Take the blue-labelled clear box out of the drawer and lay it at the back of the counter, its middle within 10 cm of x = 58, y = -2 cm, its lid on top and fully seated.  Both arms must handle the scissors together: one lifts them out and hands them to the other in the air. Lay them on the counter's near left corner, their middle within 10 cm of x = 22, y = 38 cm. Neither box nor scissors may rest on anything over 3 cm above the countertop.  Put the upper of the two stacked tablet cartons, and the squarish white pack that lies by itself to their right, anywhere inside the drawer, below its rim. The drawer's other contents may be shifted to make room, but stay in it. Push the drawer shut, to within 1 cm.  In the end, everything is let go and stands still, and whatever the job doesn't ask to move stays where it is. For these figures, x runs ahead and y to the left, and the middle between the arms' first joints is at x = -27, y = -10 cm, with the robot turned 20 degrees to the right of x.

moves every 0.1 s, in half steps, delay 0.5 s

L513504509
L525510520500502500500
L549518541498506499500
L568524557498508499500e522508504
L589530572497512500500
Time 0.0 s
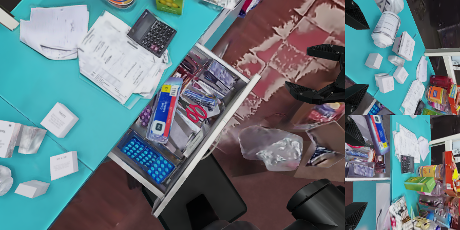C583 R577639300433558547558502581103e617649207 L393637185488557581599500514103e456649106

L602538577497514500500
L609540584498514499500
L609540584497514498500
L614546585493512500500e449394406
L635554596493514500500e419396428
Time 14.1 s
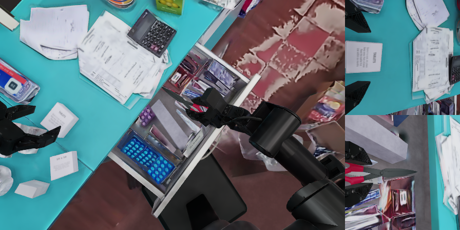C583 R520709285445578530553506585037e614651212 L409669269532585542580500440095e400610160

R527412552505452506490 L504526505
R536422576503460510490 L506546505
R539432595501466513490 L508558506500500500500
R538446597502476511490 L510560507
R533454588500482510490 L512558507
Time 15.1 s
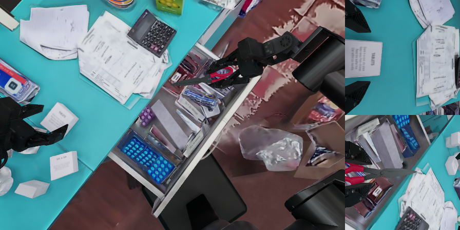C583 R533678304431571486480501598037e630622245 L410680272531585543580501440095e401614162

hold
hold
L500502500500498500460
L500502500500498500460
L503500500500500500460
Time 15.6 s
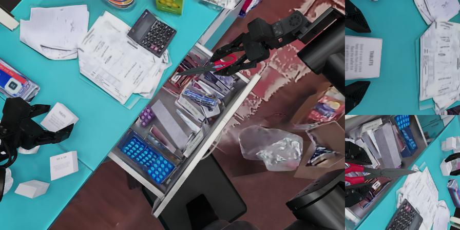C583 R535674310429568482475500597037e628621250 L411685272532585543580500440095e402617163

L501502498500500500460
L501502498500500500460
L501502498500500500460
L504486498
L507468500502500497490
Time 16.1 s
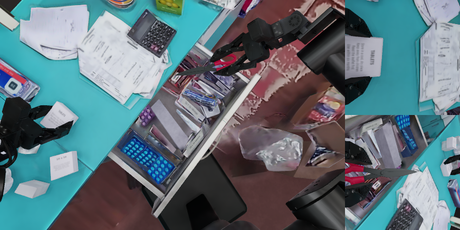C583 R535674310429568482475500597037e628621250 L411685273531585543580501441073e402617163

L527438507505498496490
L542418513508492496490
L589436517510486497490
L617466516508478499490
L648488511505480496490e543588539
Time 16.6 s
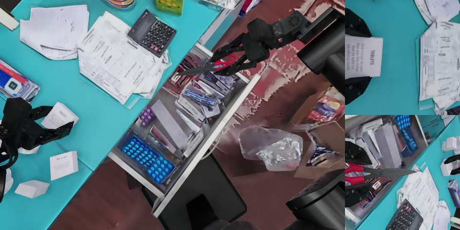C583 R535674310429569482475500597037e628621250 L412685272532585543580500440073e402617163

L652492512505480496490e571616562
L660494515506480492490
L660498515506478492490
L657500515504476495490e591572566
L665504514501470496490e586556562
